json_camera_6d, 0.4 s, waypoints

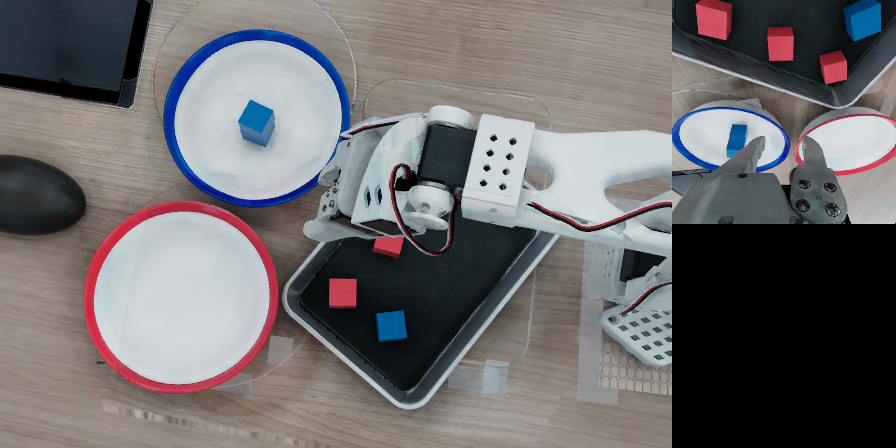R -10 -14 599, -41 8 91, -28 94 -21, 28. Camera 666, 0 -20 -98
{"arm": {"position": [-0.010, -0.014, 0.599], "rotation": [0.871, 0.337, 0.358, -0.276, 0.938, -0.210], "gripper": 0.028}}

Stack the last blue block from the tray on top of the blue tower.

{"arm": {"position": [0.045, 0.069, 0.607], "rotation": [0.897, 0.061, 0.438, 0.044, 0.973, -0.227], "gripper": 0.027}}
